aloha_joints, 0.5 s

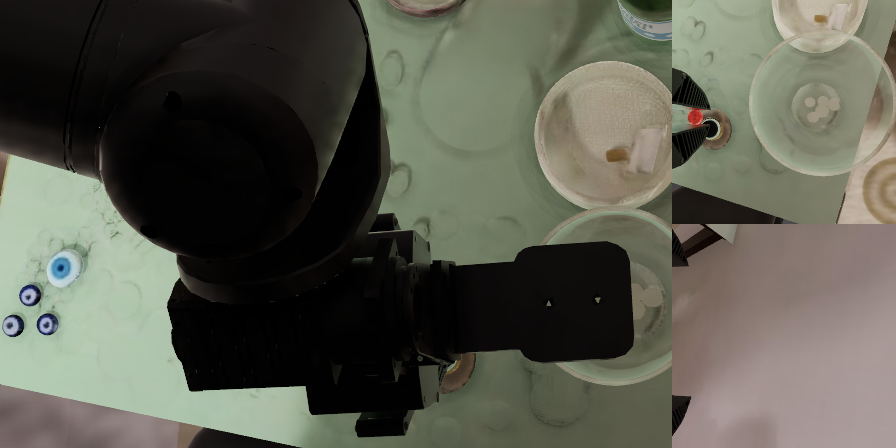R joints 9 -9 -17 -116 10 46 39, 471 -348 167, 79 19 -59, 24 -97 2, 94. L joints -57 14 -104 -98 105 67 55, 183 -4 41, 1 0 -100, -97 -26 -1, 12. Camera 183 -173 859, 6 27 -96, 21 -94 -25
[-0.997, 0.251, -1.808, -1.719, 1.840, 1.175, 0.952, 0.13, 0.160, -0.159, -0.304, -2.022, 0.173, 0.803, 0.678, 1.00]

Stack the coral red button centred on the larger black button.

[-0.974, 0.223, -1.817, -1.695, 1.839, 1.161, 0.963, 0.09, 0.160, -0.159, -0.304, -2.022, 0.173, 0.803, 0.678, 1.00]
